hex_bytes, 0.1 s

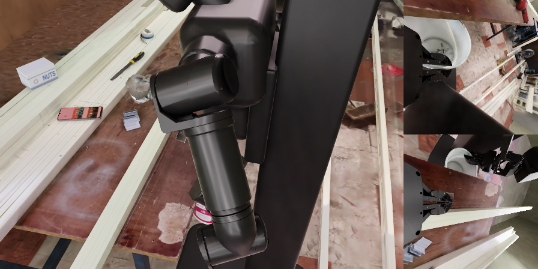R -80 848 1002, -35 73 -59, -94 -28 22, 2. L 113 1002 830, 32 77 56, 80 9 -59, 8. Camera 930, 0 66 76, 100 0 0

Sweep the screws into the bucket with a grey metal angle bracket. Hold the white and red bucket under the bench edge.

8087F3809800800800FFF800800800800800800FFF
